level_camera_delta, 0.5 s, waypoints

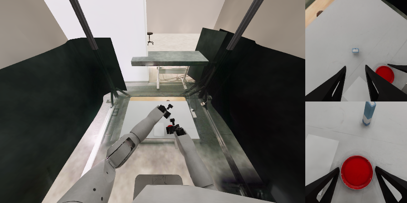R 192 852 389, -13 82 56, 98 0 22, 89. L 151 780 507, 38 87 32, 66 -1 -75, 47. Base. Camera 876, 0 75 67, 100 0 0

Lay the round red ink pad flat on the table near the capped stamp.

R500500500500500500485 L489479503504498497501
